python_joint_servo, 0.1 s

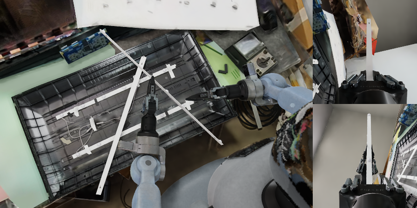R joints -60 58 3 69 70 -34 -67, 368 -58 200, 29 95 13, 26 6 -96, 45. L joints 70 -70 -3 -87 -90 -1 30, 475 29 231, 84 -53 12, -22 -12 97, 18. Camera 68 232 1350, 28 -15 -95, -47 -88 0
right.servo_j([-1.052, 1.020, 0.053, 1.197, 1.222, -0.599, -1.166])
right.gripper.move(0.045)
left.servo_j([1.227, -1.222, -0.058, -1.516, -1.566, -0.012, 0.529])
left.gripper.move(0.018)

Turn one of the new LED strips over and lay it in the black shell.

right.servo_j([-1.046, 1.032, 0.047, 1.190, 1.228, -0.610, -1.163])
right.gripper.move(0.044)
left.servo_j([1.218, -1.232, -0.053, -1.494, -1.570, -0.006, 0.569])
left.gripper.move(0.000)
